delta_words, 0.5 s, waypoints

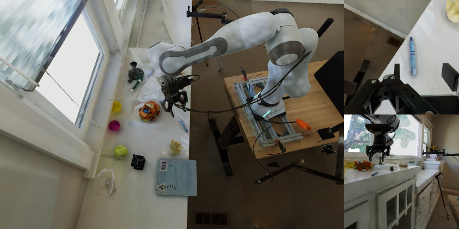R 33 843 438, 31 76 -57, -88 1 -48, 63. Camera 914, 0 89 45, 100 0 0

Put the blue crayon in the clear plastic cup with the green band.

R right 13 down 45 near 16 tipnear 4 ccw 1 tipright 2 close 35
